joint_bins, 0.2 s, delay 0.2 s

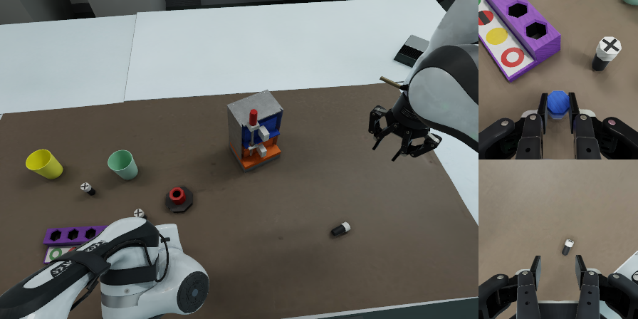R joints 10 -19 -6 -119 -1 97 56, 440 -373 294, -6 -1 -100, -76 -64 5, 44. L joints -10 -14 -41 -157 50 130 -134, 350 254 47, 46 53 -71, 76 -65 0, 24. Camera 145 -5 810, 51 -5 -86, -10 -99 0

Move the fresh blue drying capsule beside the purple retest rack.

128 128 128 128 128 128 128 127 127 125 129 127 126 128 130 127
